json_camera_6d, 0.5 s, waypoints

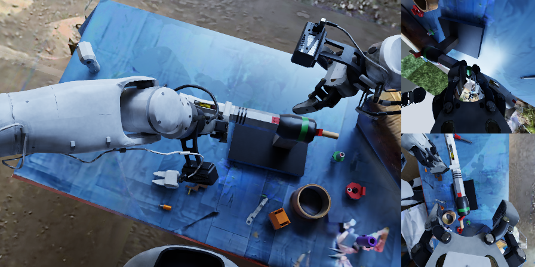R 204 -97 636, -54 5 84, 41 -86 32, 120. L 48 -8 731, 55 13 82, -83 -3 56, 11. Camera 857, 0 -31 -95
{"right": {"position": [0.204, -0.097, 0.636], "rotation": [-0.737, -0.513, -0.441, 0.408, -0.857, 0.315], "gripper": 0.120}, "left": {"position": [0.048, -0.008, 0.731], "rotation": [-0.101, 0.991, -0.093, -0.826, -0.032, 0.562], "gripper": 0.011}}

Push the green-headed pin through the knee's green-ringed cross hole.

{"right": {"position": [0.203, -0.096, 0.636], "rotation": [-0.738, -0.509, -0.444, 0.403, -0.859, 0.315], "gripper": 0.120}, "left": {"position": [0.052, -0.021, 0.735], "rotation": [-0.104, 0.991, -0.080, -0.824, -0.041, 0.565], "gripper": 0.000}}
